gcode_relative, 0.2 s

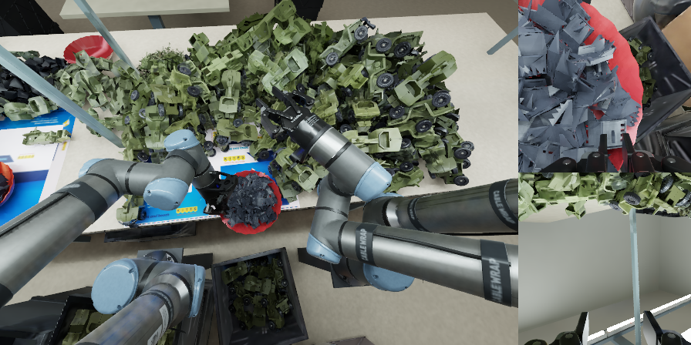R 410 -45 405, 77 64 0, -64 77 0, 52. L 199 104 87, -40 -22 -89, -87 41 28, 17. Camera 70 2 759, 37 -4 -93, -6 -100 2

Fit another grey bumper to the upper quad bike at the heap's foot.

T2 G91 G1 X-0.2 Y-0.4 Z-1.2 A0.0 B0.0 C0.0 S15.1
